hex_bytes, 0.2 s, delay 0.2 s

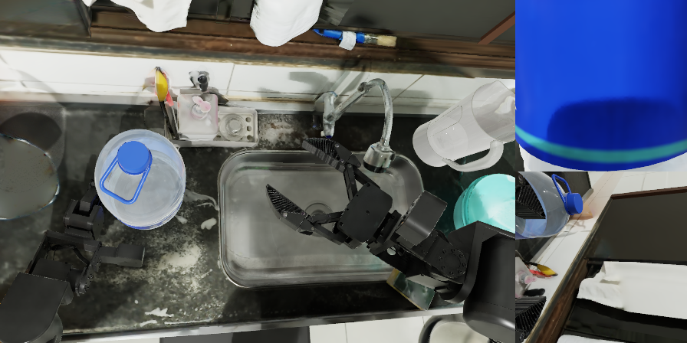R 141 506 149, -76 23 60, 61 -3 79, 87. L -168 796 210, 19 31 93, -8 95 -30, 13. Camera 865, 18 95 26, 98 -19 0

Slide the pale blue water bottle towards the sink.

7F76D18F98177DA8082B78BD7FB802800800800E12
